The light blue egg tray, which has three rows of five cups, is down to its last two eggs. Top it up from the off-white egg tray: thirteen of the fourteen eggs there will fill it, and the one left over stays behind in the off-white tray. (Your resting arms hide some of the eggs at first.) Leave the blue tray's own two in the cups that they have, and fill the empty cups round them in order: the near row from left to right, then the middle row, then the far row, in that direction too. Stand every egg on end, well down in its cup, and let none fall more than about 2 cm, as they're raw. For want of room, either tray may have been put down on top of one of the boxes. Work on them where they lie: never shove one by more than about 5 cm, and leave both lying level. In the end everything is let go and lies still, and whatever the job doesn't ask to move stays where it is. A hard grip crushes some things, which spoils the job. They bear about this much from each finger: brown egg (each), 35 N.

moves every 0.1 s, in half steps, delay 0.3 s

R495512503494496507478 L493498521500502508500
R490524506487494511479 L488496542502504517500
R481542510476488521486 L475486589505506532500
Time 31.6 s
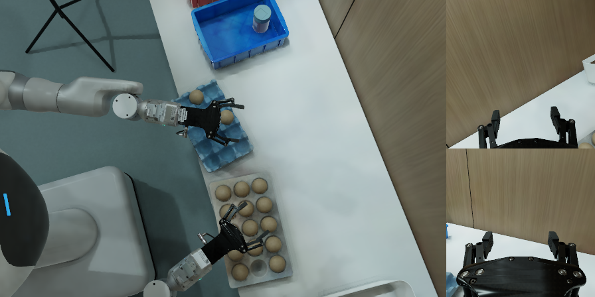C577 R519748269579494561439506579071e400761185 L512747323598493484486523404071e368756347

R474562516466482531500 L464482619506510545500
R471568518461478534500 L459470647509510549500
R469570519461478536500 L458474650510510552500
R469572517461478536500 L459472655510510552500
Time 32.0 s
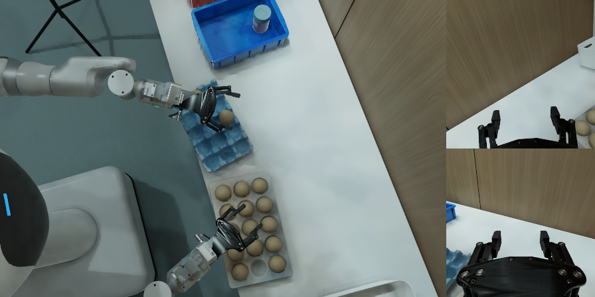C577 R516757271574513566433507574050e403759182 L508748334597514479476519405071e366751356

R471574520461476536500 L459476657510510554500
R475576517461478534500 L462476653508508551500
R478572515464480532500 L465480648509508549500
R485560511472486522500 L477488607506506534500
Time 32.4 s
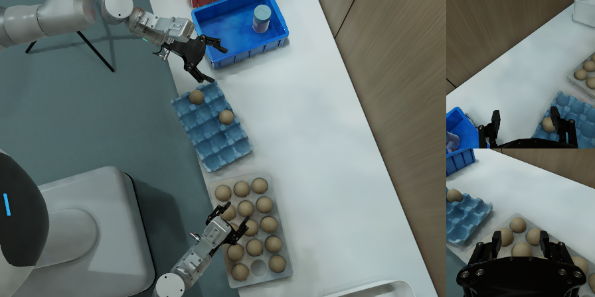C577 R508774274553552567420506559050e414755179 L498746363580552471460510409071e368731375

R496544507483492512500 L489492571504502519500
R497524505492496506500 L495502530502500509500
R500506502 L503498505
hold
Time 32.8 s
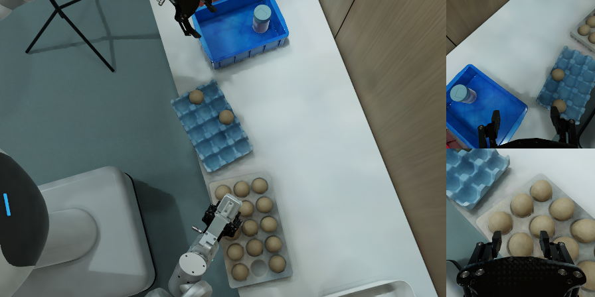C577 R504788277532575558412501548050e427749182 L490745388558575469453500412071e378712383

hold
hold
R502514499
R504528499
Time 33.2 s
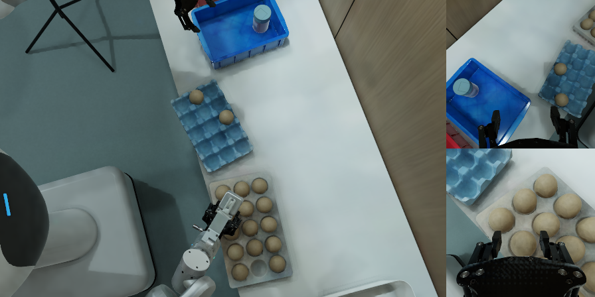C577 R504790277530577557412500547050e429749183 L490745390557577470453500412071e380710383

R502536499
R500536500
R500526500
R498516500
R500508500
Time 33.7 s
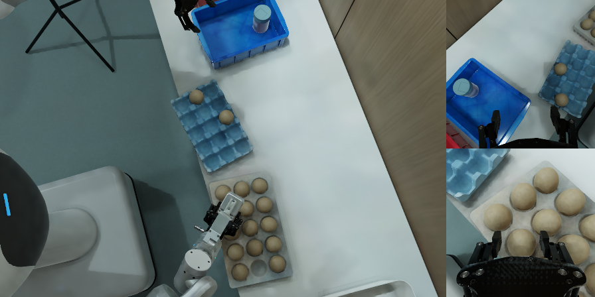C577 R504795277530577557412500547050e429749183 L490745390557577470453500412071e380710383

R500506500
R500502500498502500492
R500502500498502500492
R500500502500500500486e505494495
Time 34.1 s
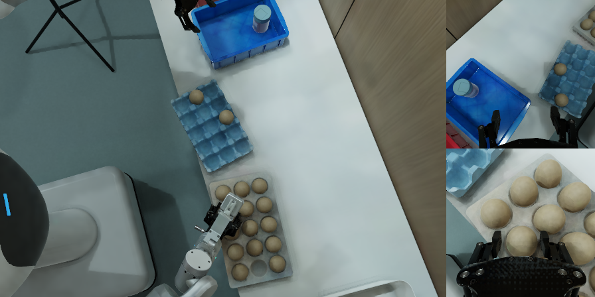C577 R504798277530577556412500547050e428750184 L490745390557577470453500412071e380710383

R500500500500500500490e506494493
R503500497500500500493
R500500500500500500494
R500500500500500500494
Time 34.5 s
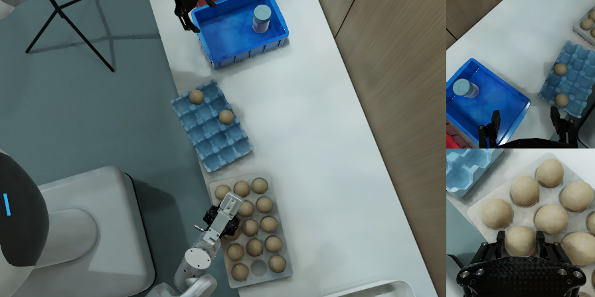C577 R504798277530577556412500547040e428749184 L490745390557577470453500412071e380710383

R500500500500500500504
hold
hold
hold
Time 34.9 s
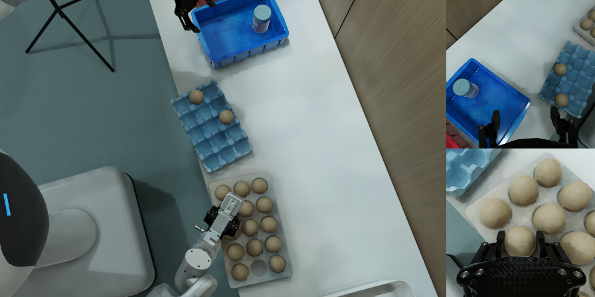C577 R504798277531577556412501548040e429749183 L490745390557577470453500412071e380710383

R500480500
R500462500
R500420510
R496394518
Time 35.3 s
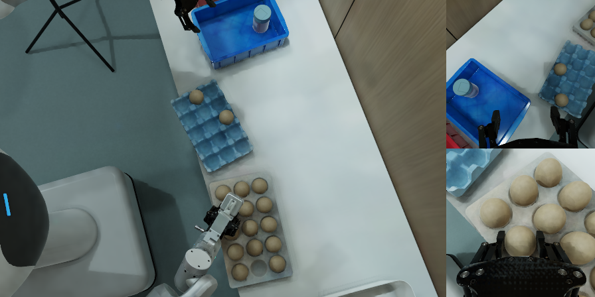C577 R504798277530577556412500547040e429749183 L490745390557577470453500412071e380710383

R485388556503498497500
R469400587502496499500
R454426616504492499500
R453452618497494495500e568450553
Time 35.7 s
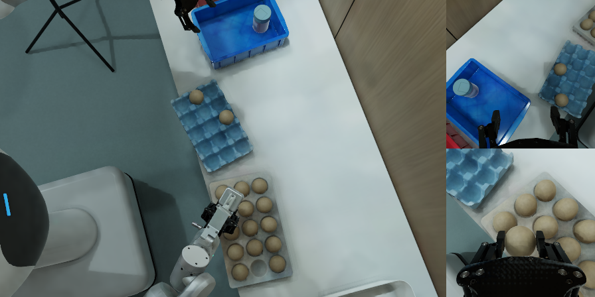C577 R503783279530578555412500548040e433746184 L490745390557577470453500412071e380710383

R447474629497492495500
R449492628499492498500
R440506630501492502500
R443514628502494500500
